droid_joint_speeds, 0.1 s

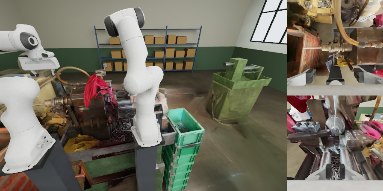R joints 38 24 -42 -146 80 118 -117, 387 -251 74, 0 71 -71, 100 0 -1, 15. L joints 0 -39 0 -159 0 120 45, 326 307 320, -1 0 -100, 0 -100 0, 78. Camera -572 -175 570, 86 -19 -47, -22 -98 0

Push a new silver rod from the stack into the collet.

[-0.14, 0.14, -0.18, 0.33, -0.82, -0.37, -0.30, 0.80, 0.00, 0.00, 0.00, 0.00, 0.00, 0.00, 0.00, 0.00]
